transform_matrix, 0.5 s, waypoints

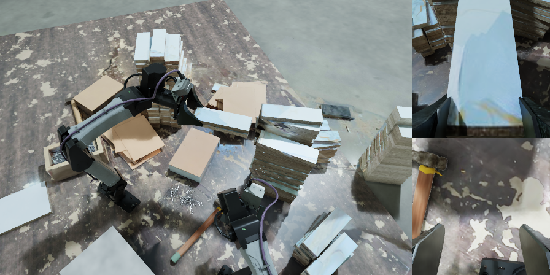R 153 -192 201, 63 8 -77, 14 -99 1, 69. L 301 82 408, 31 -94 -15, -95 -31 -4, 51. Camera -178 -267 1103, 48 33 -81, 58 -82 1
right matrix: 0.765 0.142 0.628 0.153 0.115 -0.990 0.083 -0.192 0.633 0.009 -0.774 0.201; gripper: 0.069
left matrix: 0.009 -0.950 0.312 0.301 -0.154 -0.310 -0.938 0.082 0.988 -0.039 -0.149 0.408; gripper: 0.051

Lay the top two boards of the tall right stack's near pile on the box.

right matrix: 0.765 0.142 0.628 0.153 0.115 -0.990 0.083 -0.193 0.633 0.009 -0.774 0.201; gripper: 0.070
left matrix: -0.029 -0.928 0.371 0.362 -0.161 -0.362 -0.918 0.201 0.986 -0.086 -0.139 0.266; gripper: 0.010
